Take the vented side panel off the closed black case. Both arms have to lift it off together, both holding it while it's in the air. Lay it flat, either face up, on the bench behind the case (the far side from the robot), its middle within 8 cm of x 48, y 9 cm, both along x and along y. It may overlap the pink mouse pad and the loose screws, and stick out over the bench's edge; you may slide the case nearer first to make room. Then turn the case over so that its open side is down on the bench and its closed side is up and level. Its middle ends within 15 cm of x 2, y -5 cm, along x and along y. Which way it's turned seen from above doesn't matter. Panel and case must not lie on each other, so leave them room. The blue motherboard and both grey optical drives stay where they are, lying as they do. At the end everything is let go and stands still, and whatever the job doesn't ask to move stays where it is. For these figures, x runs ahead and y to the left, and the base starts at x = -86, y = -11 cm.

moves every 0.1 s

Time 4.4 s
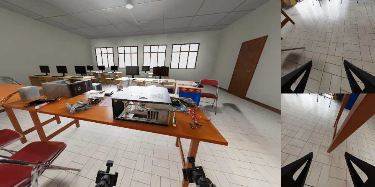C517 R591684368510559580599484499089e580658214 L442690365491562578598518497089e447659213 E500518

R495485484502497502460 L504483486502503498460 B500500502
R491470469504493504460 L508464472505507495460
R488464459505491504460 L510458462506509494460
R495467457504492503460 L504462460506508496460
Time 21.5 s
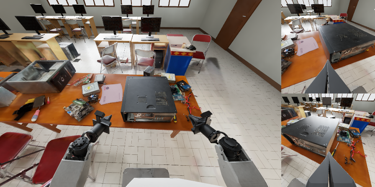C549 R575631317469537587594500534000e595638165 L452631318532538587594500465000e431638165 E500550

B515513494
B515513494
B515513494
B515513494
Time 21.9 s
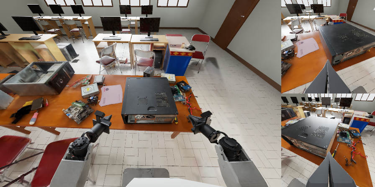C549 R575631317469537587594500534000e595638165 L452631318532538587594500465000e431638165 E500550

B515513493
B515513493
B515513494
B515513494
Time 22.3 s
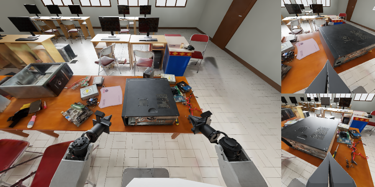C549 R575631317469537587594500534000e595638165 L452631318532538587594500465000e431638165 E500550

B515513494
B515513494
B515513494
B511510496
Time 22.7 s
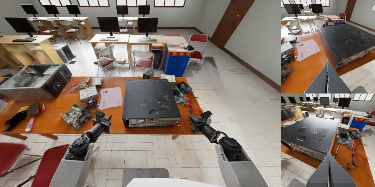C549 R575631317469537587594500534000e595638165 L452631318532538587594500465000e431638165 E500550

B507506497
hold
hold
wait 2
R495500513498499499500 L509501513498500500500
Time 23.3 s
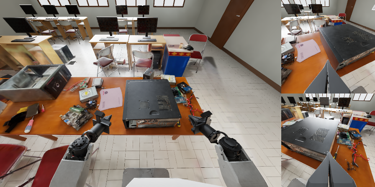C549 R575631318469538587594500534000e595639167 L452632318532538587594500466000e431638167 E500550

R490502526497498499500 L517503525496500501500
R489500533498498499500 L520499532497501501500
R493500534497499497500 L516496533498501502500
R491502534496499497500 L515499533497500503500
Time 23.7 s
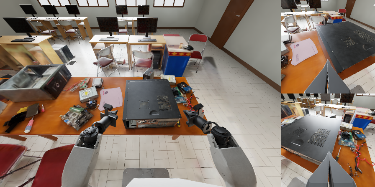C549 R570633329467543584593500537000e597643181 L460634329532544584593499465000e432644181 E500550

R490501532497498498500 L516500531497500502500
R491500533497498498500e513504543 L518498531498501501500e497507542
R491501534496498498500e514502545 L518500532497501502500e496506543
R491501532497498498500 L518500530497501502500
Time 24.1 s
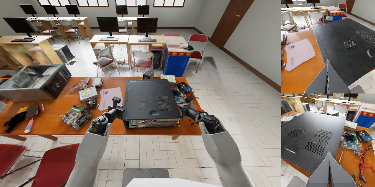C549 R565635339465549580592501540000e600646195 L467636339532549581593499464000e432647195 E500550

R492499533498498498500 L515498532497500502500
R490501534496498498500 L517500533497500502500
R491503532496498498500 L519500531497501501500
R491499534497498498500e508495542 L518498531497501501500e459485549
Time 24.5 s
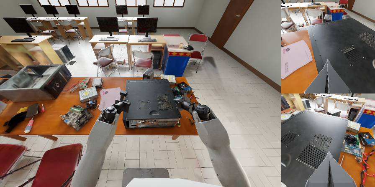C549 R560636354464554577591500542000e602646213 L478638351533554578593497462000e432648213 E500550

R490500532497498498500e509493541 L514500531496502503500e451480552
R493501530496499498500 L506499533497500505500e462480551
R498498520 L504496525499500503500e477485537
R501498516499499498500 L506495519500500502500
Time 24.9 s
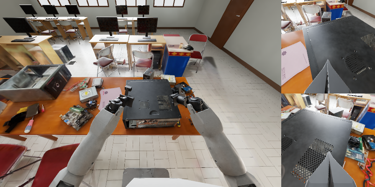C549 R557637363464557574590500544000e607643226 L480638361531558575592500462000e419642229 E500550

R500501516498499498500 L508499515499500501500
R494504515497499499500e515488521 L511502514498501500500e493491523
R500498513 L508498512498501501500e489489522
R505496513500501498500 L501494512
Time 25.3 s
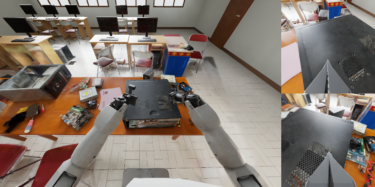C549 R555638368464559572589500545000e611640233 L486640365533561573592498460000e418641235 E500550

R499500509 L497495512
R498501507 L502499509e488489514
R499500507499499500500e511490511 L503500507499500500500e484487516
R497500507e514488513 L502497508
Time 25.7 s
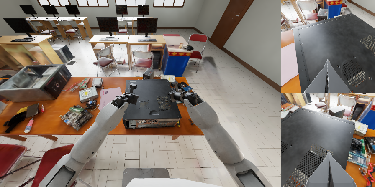C549 R553639370462561570589501546000e612639236 L488641367533562571592498460000e414638240 E500550

R502499507499500499500 L496494511
R506497506 L499496506e491491510
R501498502e504496503 L500497502e491492507
Re505496502 L499497501
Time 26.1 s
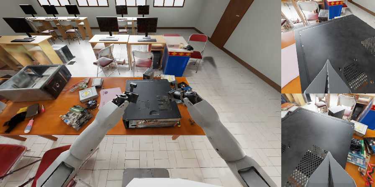C549 R553639372463561570589500546000e615637238 L488640369532562572592498460000e412636243 E500550

L496495503
R502499501 L499497501
L499498501
L499498501
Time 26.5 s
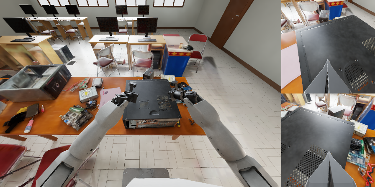C549 R554639372464561570589500546000e615636239 L488640369532562572592499460000e412635243 E500550

L500498501
L500498501
L499497501
L499497501
L500498501
L499498501
L499497501
R499500515 L499499516
R498502529 L498501531
R500499525 L496497528e492483527
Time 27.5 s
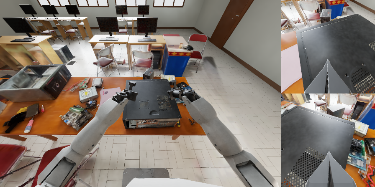C549 R554641378464562570589500545000e615635244 L486642375531562572592499461000e412634248 E500550

R498495526e505486524 L498494527e489480528
R496499530e505483529 L499497531
R502500524 L491498528
R507493529 L494494529e496483525
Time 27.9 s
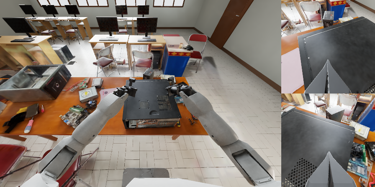C549 R553641388464561570589501546000e615631253 L485642385530562573592500461000e410628257 E500550

R499497532 L501497532e497480529
R499501523e502486522 L498499526
R496498523e501485521 L491493530
R498498528 L496497531501500500500
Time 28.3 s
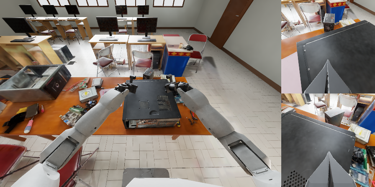C549 R552644397463562569589501546000e615627261 L485643395531562572592500461000e411624265 E500550

R504505529 L497505530e503484523
R500505524 L502506523e502485520
R493506510 L501503513
R494508502e503494505 L497502507
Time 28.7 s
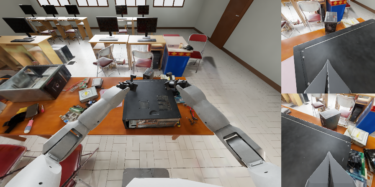C549 R553646405464561571589500545000e612624266 L485647402531562572592500460000e412620271 E500550

R497507499e507493502 L499503502
R502505500 L499505501
R506504502 L500506501e495494502
R502506501 L500506501e495493503
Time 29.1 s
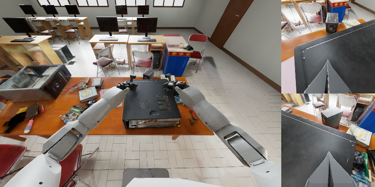C549 R552648405463561570589501546000e614623266 L485648403531561573592500461000e411620271 E500550

R501504494 L501504494
R501503487e511498492 L499503488
R501503473e518500482 L500503474
R502503464 L500504464
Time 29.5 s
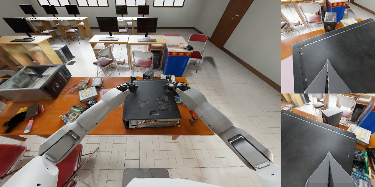C549 R552648401464560571589500545000e617623264 L486648399532560573592500461000e409619269 E500550

R502505472 L500506471
R500505471 L499506472e484498484
R501504465 L498505467e482498482
R499505471e518496482 L499503473
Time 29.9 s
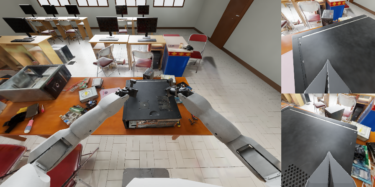C549 R552648388464560572589500545000e623625254 L486648386532561573592500460000e402620261 E500550

R501506471e519494483 L499504473
R504504466 L499504467
R502504472 L502505471
R499505473 L499506474
